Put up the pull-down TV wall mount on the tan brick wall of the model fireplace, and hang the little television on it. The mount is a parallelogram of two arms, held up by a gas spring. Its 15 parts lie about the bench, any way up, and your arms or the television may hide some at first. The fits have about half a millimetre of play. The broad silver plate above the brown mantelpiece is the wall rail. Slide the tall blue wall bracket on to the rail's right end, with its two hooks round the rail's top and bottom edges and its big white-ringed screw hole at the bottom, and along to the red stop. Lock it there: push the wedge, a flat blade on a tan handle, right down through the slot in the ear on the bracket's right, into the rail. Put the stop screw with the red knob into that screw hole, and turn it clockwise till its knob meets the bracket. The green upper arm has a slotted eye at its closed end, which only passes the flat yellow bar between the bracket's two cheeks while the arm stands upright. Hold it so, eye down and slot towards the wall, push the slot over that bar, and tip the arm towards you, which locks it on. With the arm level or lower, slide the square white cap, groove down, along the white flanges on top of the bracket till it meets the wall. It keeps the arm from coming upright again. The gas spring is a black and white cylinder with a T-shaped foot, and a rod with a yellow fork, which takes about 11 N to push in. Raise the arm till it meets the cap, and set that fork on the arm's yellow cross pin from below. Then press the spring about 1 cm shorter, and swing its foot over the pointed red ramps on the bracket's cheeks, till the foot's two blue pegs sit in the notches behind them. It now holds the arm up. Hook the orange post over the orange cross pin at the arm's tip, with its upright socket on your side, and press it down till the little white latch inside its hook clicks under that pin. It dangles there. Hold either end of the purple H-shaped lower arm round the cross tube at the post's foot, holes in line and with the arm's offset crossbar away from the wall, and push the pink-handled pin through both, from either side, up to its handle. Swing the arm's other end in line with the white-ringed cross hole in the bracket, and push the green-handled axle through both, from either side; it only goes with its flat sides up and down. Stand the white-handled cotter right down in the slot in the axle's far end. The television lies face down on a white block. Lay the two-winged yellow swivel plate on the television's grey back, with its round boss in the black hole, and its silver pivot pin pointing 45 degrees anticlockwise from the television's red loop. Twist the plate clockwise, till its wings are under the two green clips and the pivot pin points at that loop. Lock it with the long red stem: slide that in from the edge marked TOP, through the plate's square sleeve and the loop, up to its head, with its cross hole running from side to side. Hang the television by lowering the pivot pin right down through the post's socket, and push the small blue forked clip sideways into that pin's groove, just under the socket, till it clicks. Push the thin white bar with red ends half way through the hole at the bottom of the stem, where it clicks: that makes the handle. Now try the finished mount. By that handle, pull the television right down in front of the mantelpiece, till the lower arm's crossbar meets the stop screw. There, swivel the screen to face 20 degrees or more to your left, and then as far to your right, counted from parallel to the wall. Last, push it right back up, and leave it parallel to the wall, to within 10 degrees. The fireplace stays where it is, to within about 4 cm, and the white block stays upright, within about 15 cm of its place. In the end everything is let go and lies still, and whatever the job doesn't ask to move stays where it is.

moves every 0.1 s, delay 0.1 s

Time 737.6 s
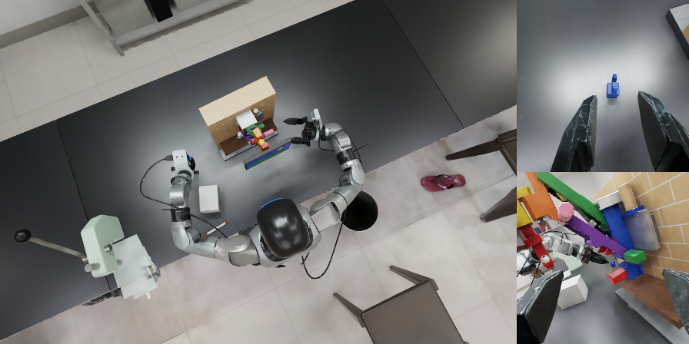C578 R522751343402482500492541591082e581753299 L429782323488570570599501515031e441748250

L498508502
L499509503
L499510503
L498510503
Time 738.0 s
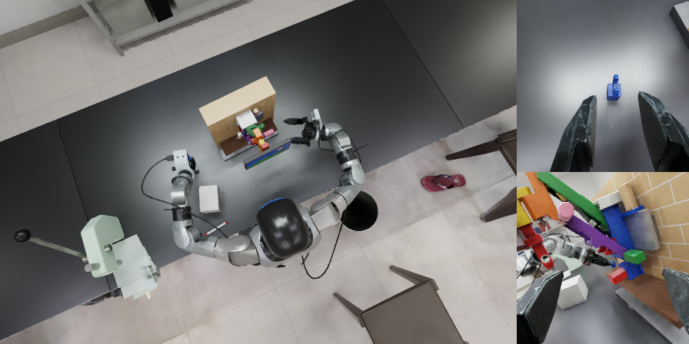C578 R522751343402482500492541591082e581753299 L429784324488570571599501515031e441750250

L498508502
L498508502
L499507502
L499507502
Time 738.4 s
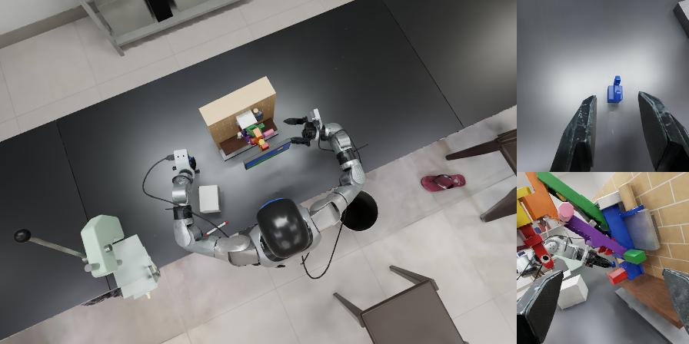C578 R522751343402482500492541591082e581753299 L428786325488570571599501515031e441751251

L499507502
L499507502
L499507502
L499506503
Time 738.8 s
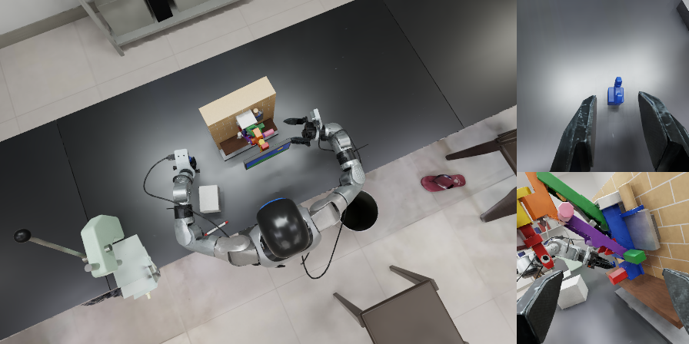C578 R522751343402482500492541591082e581753299 L428788325488570571599501515031e442751252

L499507503
L499507503
L499505503
L499505503
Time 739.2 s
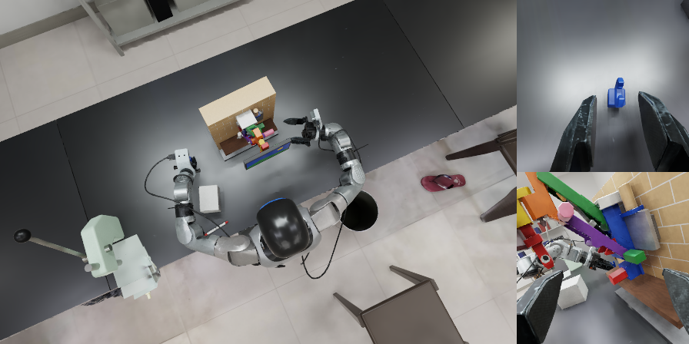C578 R522751343402482500492541591082e581753299 L428790326488570570599501516031e442752253

L499504503
L499503502500500501475
L500501502500500501475
L500500502500500501487
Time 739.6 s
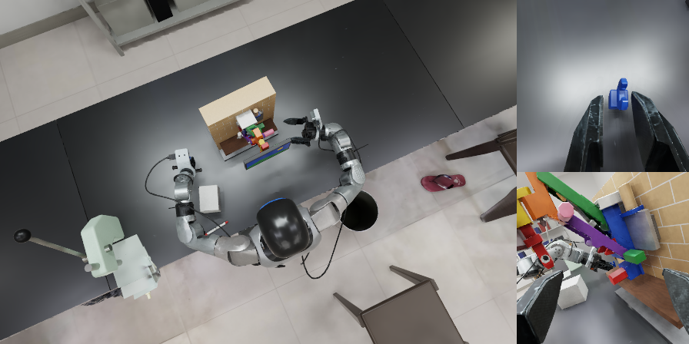C578 R522751343402482500492541591082e581753299 L428791327488570570599501516017e443753253

L500500501500501501494
L500500501500501501494
L500500501500500501494
hold
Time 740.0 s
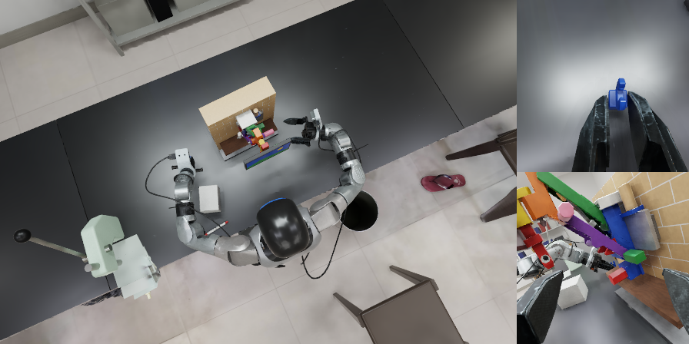C578 R522751343402482500492541591082e581753299 L428791327488570571599501516013e443753253

hold
hold
hold
hold
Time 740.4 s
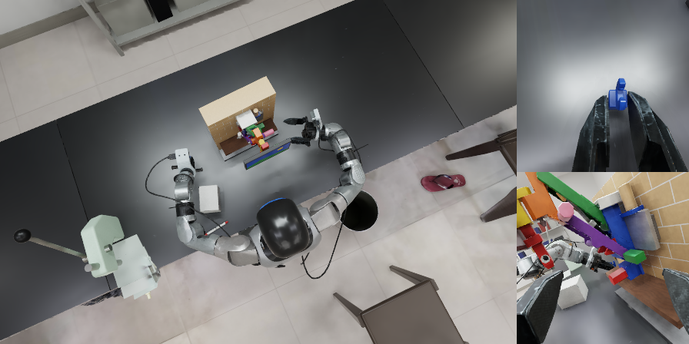C578 R522751343402482500492541591082e581754299 L428791327488570570599502516014e443753253

R494503491499496503500 L500492501
R487507482498493505500 L499483501
R477512468496487509500 L504475499501503498490
R471515460495484511500 L509472497503504496490
R469516457495483511460 L525476493506510492490
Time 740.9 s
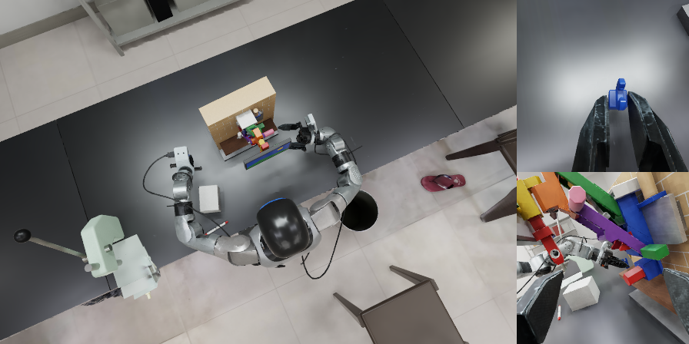C578 R515754334405471489477544587082e578759298 L428785327489569571599502514014e442750252

R470517458495484510460 L540480491509514488490
R473515462496485509462 L551479489512519485490
R476514466496486508481 L556473490515521483490
R481512472498489506493 L557469489516522482490
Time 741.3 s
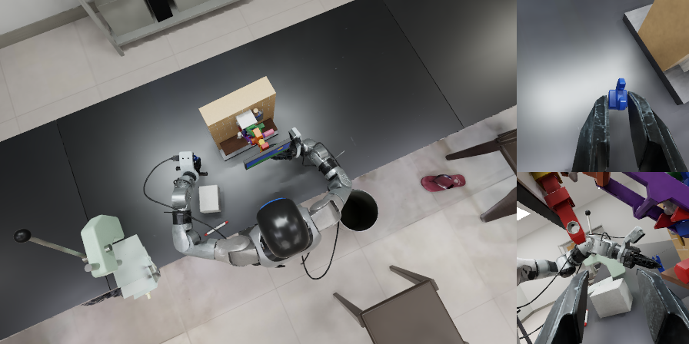C578 R507758322412459476458545579035e572766296 L440780323510563577599488497014e440750246

R484511477498491505500 L557468488516521482490
R489508483499494503500 L556468488515521482490
R492506488499495502500 L555468487515521483490
R496504492500497500500 L552469487515521483490
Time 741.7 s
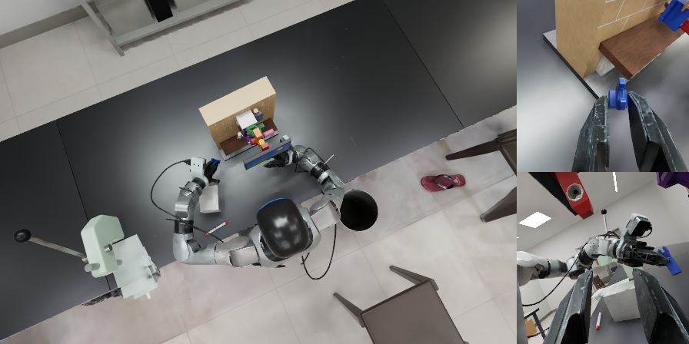C578 R502761316417453470448543574031e567770295 L460772319542544579590470469014e440751239

R497503495 L550471486514520483490
R498502496 L545474487513518484490
R499502496 L541477487511516486490
R499502496 L534481489510513488490
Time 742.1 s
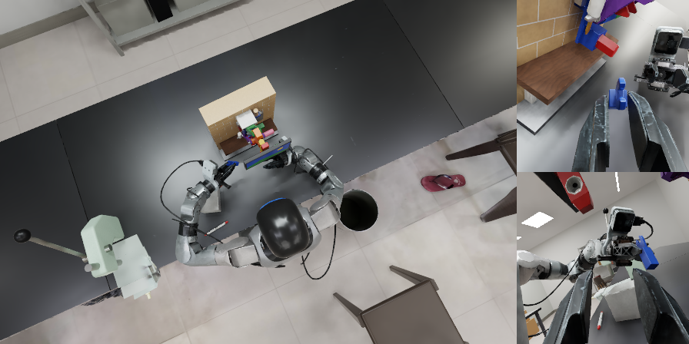C578 R501761315418452469447543573031e567770295 L477763315566522572574461444014e442755238

R499502496 L530484490508512489490
R498502496 L523488492506509491490
R498502496e502497503 L518492493504507494490
R499502496e502496503 L513495495503505496490
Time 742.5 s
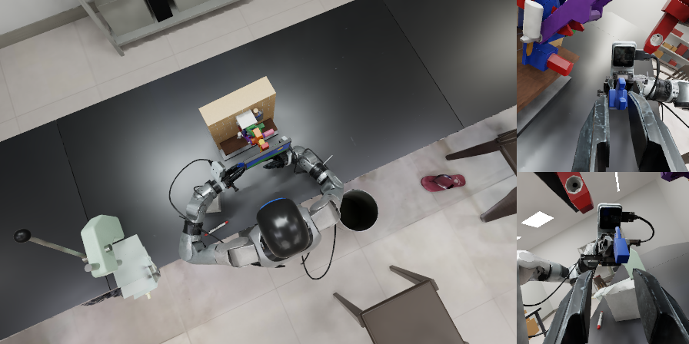C578 R501761315418453469447543573031e567770295 L487758313577507564561460431014e443759239

R499500497 L509498496501504497490
R498500498 L505499498500502498490
R498500498 L502500498
R499501498 L501501499
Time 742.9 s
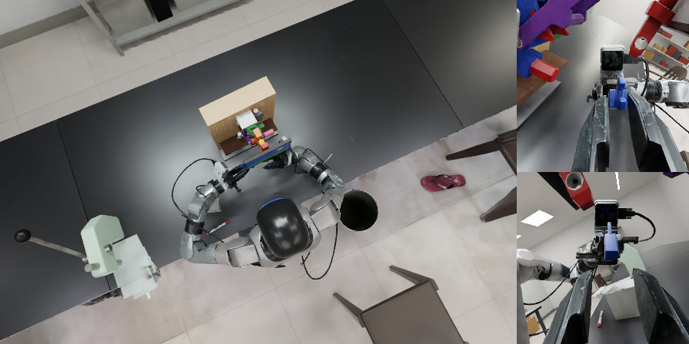C578 R501761314418453468447543573031e568769296 L489756312579503561557460428014e443760240

R499501498
R499501498
R499501497
R499501497
R499500498
R499500497
R499501497
R499501497
R499501497
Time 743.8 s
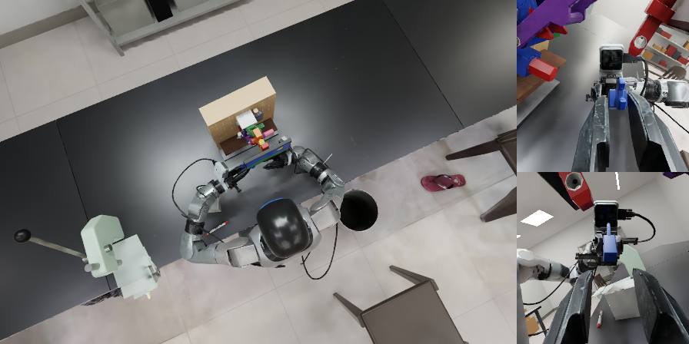C578 R501762314418453468447543573031e568769296 L490757312579503561556459428014e444760240

R499501497
R499501497
R499500498
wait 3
R494496498498498501500
R489493496497497500500
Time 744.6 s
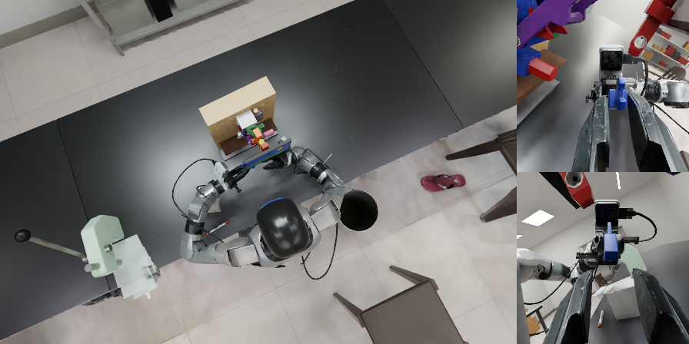C578 R501762314418453468447544573031e567769296 L490757312579503561556459428014e444760240

R486491495498497500500
R486490494
R489493495
R492495496
